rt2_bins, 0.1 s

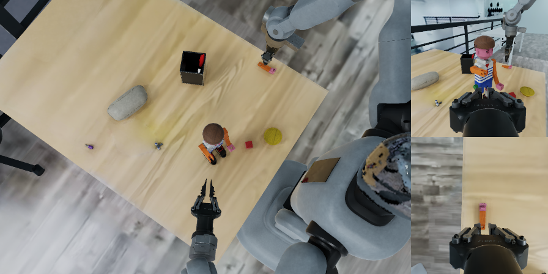R 407 -370 61, 1 1 -100, -2 100 1, 18. L 321 160 218, 46 -80 -38, -87 -50 0, 13. Camera 251 250 1356, 14 -18 -97, -82 -57 -1

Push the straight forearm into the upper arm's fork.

0 128 128 128 128 128 128 208 128 128 128 128 128 128 224
